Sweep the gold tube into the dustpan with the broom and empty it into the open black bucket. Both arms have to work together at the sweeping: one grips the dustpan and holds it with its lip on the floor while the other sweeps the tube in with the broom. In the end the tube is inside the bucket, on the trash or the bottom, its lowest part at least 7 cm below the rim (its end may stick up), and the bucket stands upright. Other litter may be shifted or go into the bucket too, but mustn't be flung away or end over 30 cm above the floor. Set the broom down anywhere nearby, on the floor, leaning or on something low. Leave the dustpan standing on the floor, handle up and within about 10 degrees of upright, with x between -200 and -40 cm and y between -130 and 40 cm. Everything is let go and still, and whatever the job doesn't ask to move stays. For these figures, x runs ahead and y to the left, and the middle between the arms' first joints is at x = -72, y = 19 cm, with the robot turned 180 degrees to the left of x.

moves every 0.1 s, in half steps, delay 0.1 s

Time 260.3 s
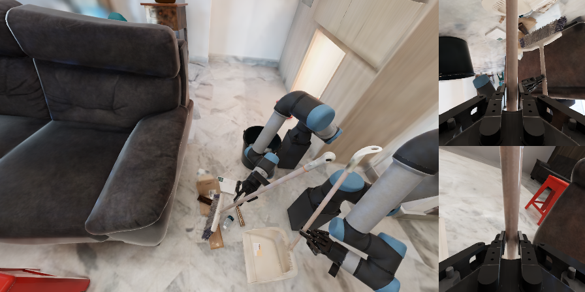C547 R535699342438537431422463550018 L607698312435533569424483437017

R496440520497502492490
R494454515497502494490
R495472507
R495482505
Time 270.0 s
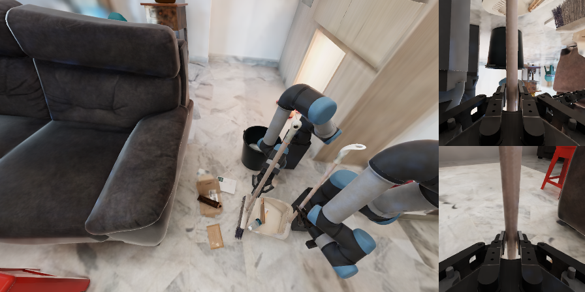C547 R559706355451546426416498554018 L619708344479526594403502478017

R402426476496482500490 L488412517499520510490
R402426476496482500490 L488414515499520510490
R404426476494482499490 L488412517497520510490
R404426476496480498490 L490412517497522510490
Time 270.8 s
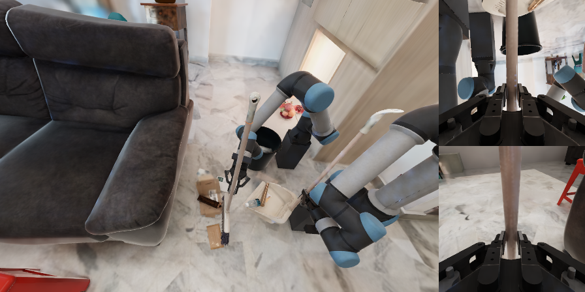C547 R524682346473543414405504532018 L615676350501527596400491504017

R416438481496484498490 L490422515497518508490
R426446483496484500490 L492430513497518508490
R447462489498488500490 L495452509499512506490
R461474493498492500490 L495464507500510504490
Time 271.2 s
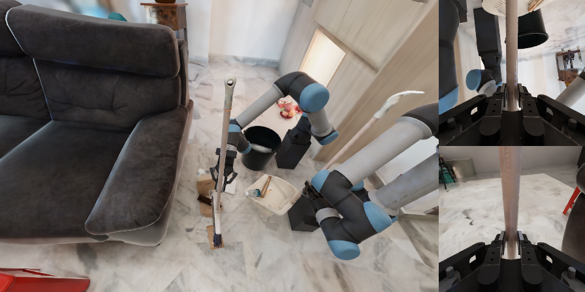C547 R510671342483542411403505522018 L614662353510528595402487514017

R482488498 L498484504
R490494499 L498492502
hold
hold
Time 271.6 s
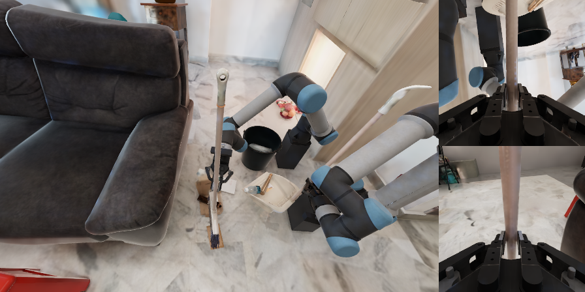C547 R506669341485541410402506519018 L613659353513528595402486517017

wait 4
R484518500502502498490
R442566495504506497490
R394630491507512493490
R366682491509516489490
R370704496510518487490
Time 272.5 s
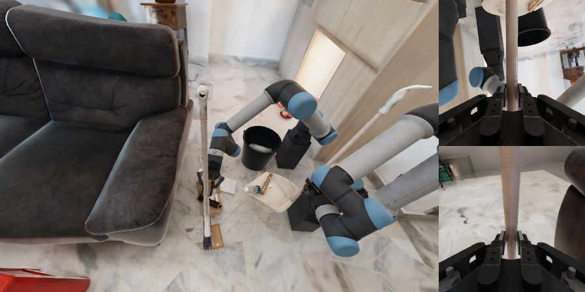C547 R494684340482544412403508524018 L613659353513528595403486518017

R393688501509516489490
R433636504507512493490
R471564504504506497490
R494518503
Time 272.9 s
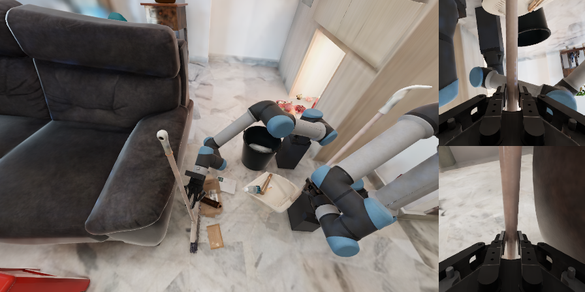C547 R476714340477550416406512533018 L613659353513528595403486518017

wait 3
R496500500
R492502501
R486508500
R480512501
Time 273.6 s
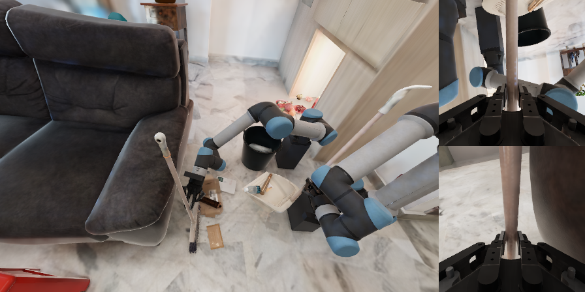C547 R475715340477550417407512534018 L613659353513528595403486518017

R476514501
R476514501
R480516499
R484516500
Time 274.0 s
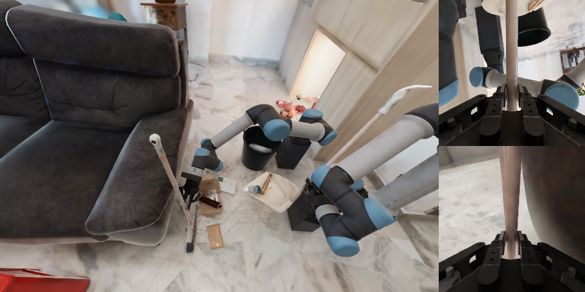C547 R471717340477550417407512534018 L613659353513528595403486518017

R490514501
R494514501
R498512502
R500514504
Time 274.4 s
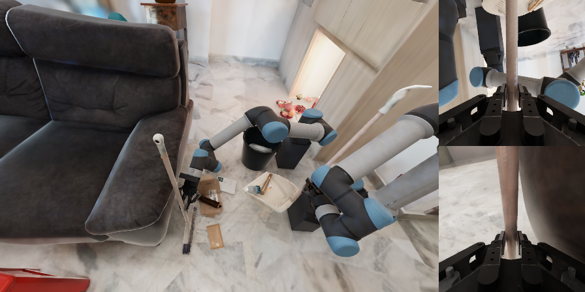C547 R469718340477550417406512533018 L613659353513528595403486518017

R500512504
R500512504
R500512502500500498540
R502510502500500498540
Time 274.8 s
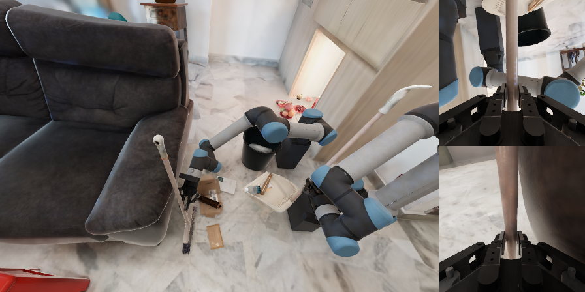C547 R469719340477550417406512533019 L613659353513528595403486518017

R502510502500500498540
R501510504500500498533
R500504502500500500521
R500502500500500500509
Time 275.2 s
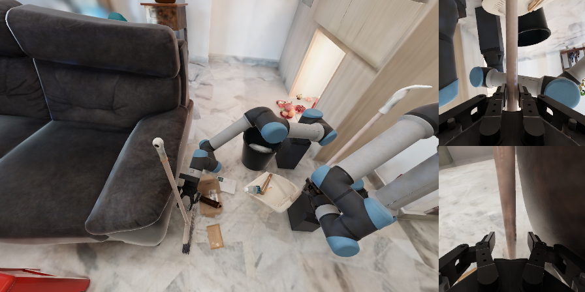C547 R469720340477550417406512533056 L613659353513528595403486518017

hold
R500500500
R513500506
R506492503
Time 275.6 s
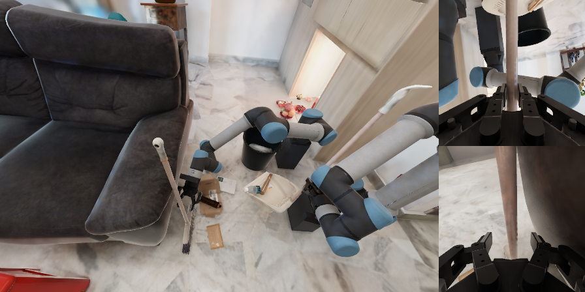C547 R470722341477550417407513533060 L613659353513528595403486518017

R506492501
R498490498
R500492498
R500492498
